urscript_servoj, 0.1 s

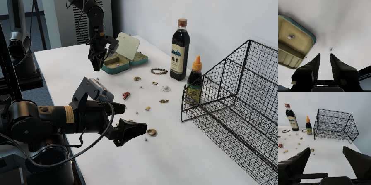R joints -3 -2 4 4 19 -13, 181 -296 150, 95 -1 -30, 3 -99 13, 100. L joints -21 100 -55 -3 51 20, 266 192 49, -4 3 -100, -64 -77 1, 27. Camera -8 -715 507, 38 76 -53, 89 -45 0
servoj([-0.0578, -0.0342, 0.0640, 0.0698, 0.3251, -0.2213]) # right
rq_move(0) # right
servoj([-0.3702, 1.7426, -0.9591, -0.0585, 0.8852, 0.3570]) # left
rq_move(185) # left

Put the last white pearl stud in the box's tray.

servoj([-0.4041, 1.7061, -0.9335, -0.0688, 0.8528, 0.4499]) # left
rq_move(182) # left
